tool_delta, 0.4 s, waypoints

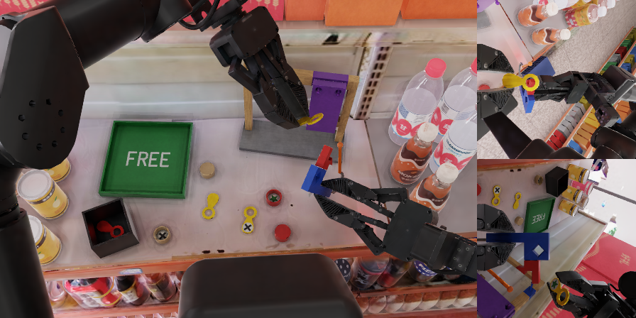R 111 673 313, -78 25 57, 41 -48 78, 14. L 60 586 398, 52 65 -55, -61 -17 -78, 21. Camera 852, -3 87 49, 100 4 0

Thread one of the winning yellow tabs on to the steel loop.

R500500500500500500486 L480467528499458501487
